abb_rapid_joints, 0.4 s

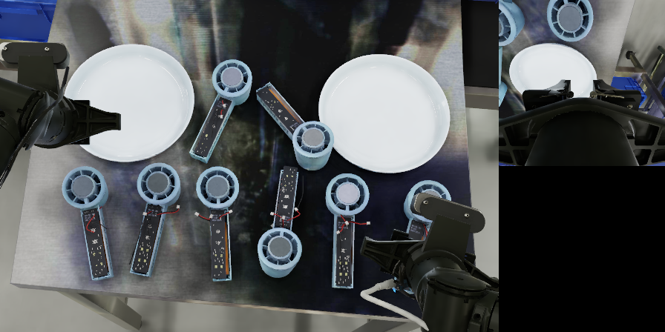R joints 66 60 -28 -34 63 100, 155 -217 74, 46 -13 -88, 31 95 2, 45. L joints -14 81 -56 8 50 -19, 311 247 125, 36 4 -93, -1 100 3, 29. Camera -20 13 859, 35 -1 -94, 0 -100 1
T_ROB_R: MoveAbsJ [66.4,60.2,-27.5,-33.7,62.8,100.3], vmax, fine, tool0;
T_ROB_R: g_MoveTo 45.1;
T_ROB_L: MoveAbsJ [-14.0,81.0,-56.5,8.2,50.1,-18.6], vmax, fine, tool0;
T_ROB_L: g_MoveTo 29.4;

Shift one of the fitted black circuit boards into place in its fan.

T_ROB_R: MoveAbsJ [66.5,60.4,-28.2,-36.6,63.3,100.4], vmax, fine, tool0;
T_ROB_R: g_MoveTo 46.3;
T_ROB_L: MoveAbsJ [2.9,76.4,-51.0,-0.9,47.9,0.7], vmax, fine, tool0;
T_ROB_L: g_MoveTo 29.1;
